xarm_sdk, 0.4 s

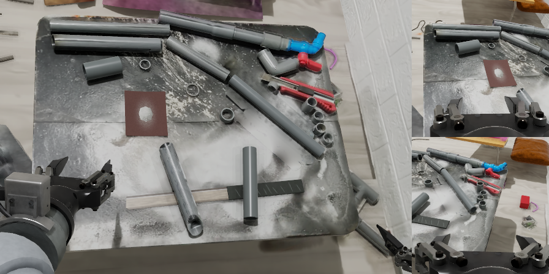R 295 -328 121, 78 22 -59, 27 -96 -1, 97. L 404 187 132, 65 -28 -71, -18 -96 21, 63. Camera 156 193 863, 35 -24 -90, -10 -97 22
right.set_servo_cartesian([295.1, -328.3, 121.2, -179.3, -54.1, 14.9])
right.set_gripper_position(850)
left.set_servo_cartesian([403.5, 187.5, 132.2, 163.3, -42.4, 1.0])
left.set_gripper_position(553)

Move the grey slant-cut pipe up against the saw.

left.set_servo_cartesian([382.2, 60.6, 83.3, 171.1, -22.4, 9.5])
left.set_gripper_position(357)
